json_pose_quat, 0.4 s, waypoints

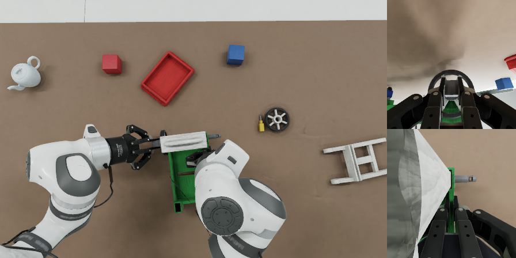R 479 -40 104, 35 2 -94, 9 -100 1, 8. L 505 121 55, 17 -73 -67, 98 12 12, 21. Camera 454 0 873, 12 0 -99, -1 -100 0
{"right": {"position": [0.479, -0.040, 0.104], "rotation": [0.002, -0.983, -0.047, -0.177], "gripper": 0.008}, "left": {"position": [0.505, 0.121, 0.055], "rotation": [0.341, 0.624, 0.666, -0.226], "gripper": 0.021}}

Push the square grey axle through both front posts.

{"right": {"gripper": 0.028}, "left": {"position": [0.503, 0.118, 0.056], "rotation": [0.340, 0.626, 0.664, -0.227], "gripper": 0.000}}
